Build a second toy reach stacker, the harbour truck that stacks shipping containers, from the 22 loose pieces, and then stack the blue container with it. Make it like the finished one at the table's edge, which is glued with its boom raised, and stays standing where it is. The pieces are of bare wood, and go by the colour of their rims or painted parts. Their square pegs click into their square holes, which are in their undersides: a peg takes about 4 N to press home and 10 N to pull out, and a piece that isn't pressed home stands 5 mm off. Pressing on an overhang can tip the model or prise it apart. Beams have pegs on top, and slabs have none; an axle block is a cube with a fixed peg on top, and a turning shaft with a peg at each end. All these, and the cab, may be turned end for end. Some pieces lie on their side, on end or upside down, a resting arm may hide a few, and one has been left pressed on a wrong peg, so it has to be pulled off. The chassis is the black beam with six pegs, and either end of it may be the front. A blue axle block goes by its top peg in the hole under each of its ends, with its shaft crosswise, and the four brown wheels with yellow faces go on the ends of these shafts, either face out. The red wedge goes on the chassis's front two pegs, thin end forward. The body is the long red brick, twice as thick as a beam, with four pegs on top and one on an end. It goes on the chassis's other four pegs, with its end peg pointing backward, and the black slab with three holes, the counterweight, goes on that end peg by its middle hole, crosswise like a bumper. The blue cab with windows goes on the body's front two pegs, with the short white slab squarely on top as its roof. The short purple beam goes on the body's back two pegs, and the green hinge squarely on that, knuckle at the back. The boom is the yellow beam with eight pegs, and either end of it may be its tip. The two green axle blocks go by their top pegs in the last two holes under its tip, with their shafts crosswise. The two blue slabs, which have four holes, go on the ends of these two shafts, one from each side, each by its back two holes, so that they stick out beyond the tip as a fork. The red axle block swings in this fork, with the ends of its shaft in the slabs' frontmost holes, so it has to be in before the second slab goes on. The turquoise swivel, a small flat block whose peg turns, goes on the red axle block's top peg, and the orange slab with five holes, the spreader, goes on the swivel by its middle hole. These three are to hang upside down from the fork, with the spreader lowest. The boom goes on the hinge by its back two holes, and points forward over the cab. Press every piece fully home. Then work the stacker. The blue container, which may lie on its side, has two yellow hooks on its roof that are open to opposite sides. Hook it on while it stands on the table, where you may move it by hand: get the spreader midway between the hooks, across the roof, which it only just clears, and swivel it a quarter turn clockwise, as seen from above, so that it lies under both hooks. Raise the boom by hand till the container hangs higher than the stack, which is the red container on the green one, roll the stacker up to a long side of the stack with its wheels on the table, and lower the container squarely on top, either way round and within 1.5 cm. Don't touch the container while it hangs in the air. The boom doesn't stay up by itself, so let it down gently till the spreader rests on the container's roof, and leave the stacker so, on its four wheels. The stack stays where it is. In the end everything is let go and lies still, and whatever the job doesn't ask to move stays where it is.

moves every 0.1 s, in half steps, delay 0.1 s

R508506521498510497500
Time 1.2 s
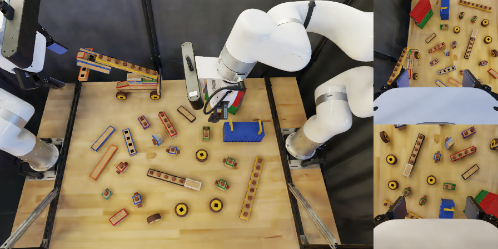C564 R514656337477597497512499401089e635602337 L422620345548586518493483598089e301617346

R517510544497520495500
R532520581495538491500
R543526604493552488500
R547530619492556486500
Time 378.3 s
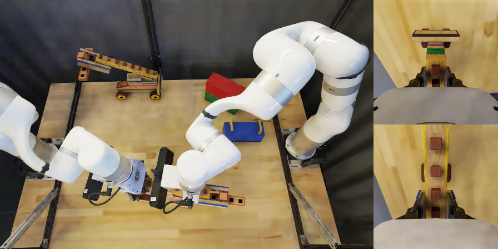C564 R502711287500600499487499401031e582608346 L462710292527596496487500401031e357599326

L490512503
L490512503
L490512503
L490512503
L491512505
L491512505
L490512503
L490512503
L490512503
L490512503
R500500500500500500514 L490512503
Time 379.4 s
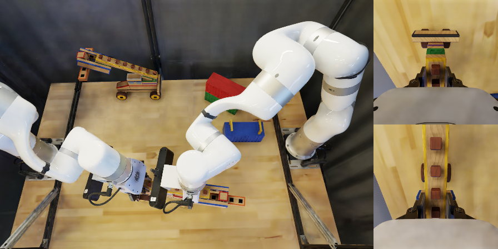C564 R502711287500600499487499401031e582608347 L462710292526596497487500401031e357599326

R500500500500500500513 L490514503
R501502502500500500510 L491514505
R504504502 L489514504
R504504502 L489514504
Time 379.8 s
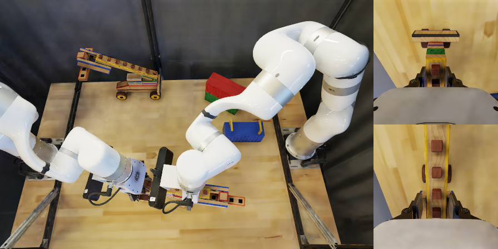C564 R501710286499600499487499401043e582608346 L462710292527596497487500401031e357599326

L490514503
L490514503
L489512504
L489512504
L490514503
L490514503
L490514503
L490514503
L490514503
L495506503502500503514
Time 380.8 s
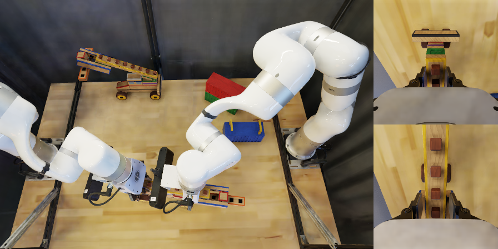C564 R502711287500600499487499401043e582608347 L462710292527596497487500401031e357599326

L501500502501500502512
L506496499499500498509
R500498500 L504494500
R500482500 L498488501
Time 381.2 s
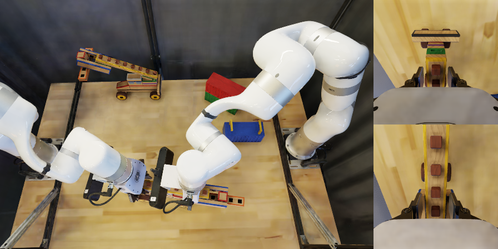C564 R502711287500600499487499401043e583608346 L462711292526597497487500401042e357599326

R500468500 L497480502
R511454514500498500539 L482462501500500500500
R526446531501498497539 L466448502499500503500
R549466564501498495528 L436458498500500507500
